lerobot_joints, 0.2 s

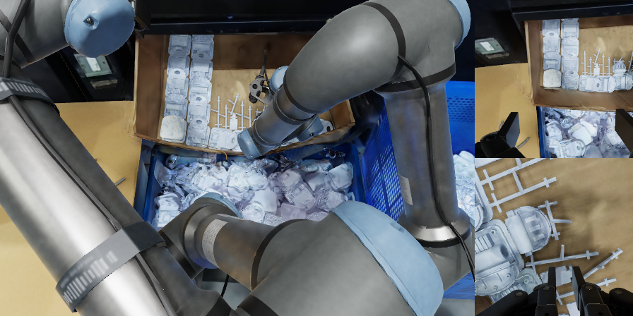R joints -57 -127 -118 0 75 -42, 629 -53 3, 48 0 -88, 83 -32 46, 17. L joints -44 -53 -109 -84 70 40, 374 281 485, 52 3 -86, 1 -100 -3, 88. Camera -146 22 856, 55 5 -83, 5 -100 -3
{"right_j1.pos": -57.0, "right_j2.pos": -127.3, "right_j3.pos": -117.9, "right_j4.pos": -0.1, "right_j5.pos": 74.8, "right_j6.pos": -42.4, "right_grip.pos": 20, "left_j1.pos": -44.3, "left_j2.pos": -52.5, "left_j3.pos": -109.5, "left_j4.pos": -83.9, "left_j5.pos": 69.7, "left_j6.pos": 40.5, "left_grip.pos": 100}

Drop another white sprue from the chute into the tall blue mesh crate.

{"right_j1.pos": -57.1, "right_j2.pos": -127.6, "right_j3.pos": -117.6, "right_j4.pos": 0.1, "right_j5.pos": 74.8, "right_j6.pos": -42.4, "right_grip.pos": 19, "left_j1.pos": -44.3, "left_j2.pos": -52.5, "left_j3.pos": -109.5, "left_j4.pos": -83.9, "left_j5.pos": 69.7, "left_j6.pos": 40.5, "left_grip.pos": 100}
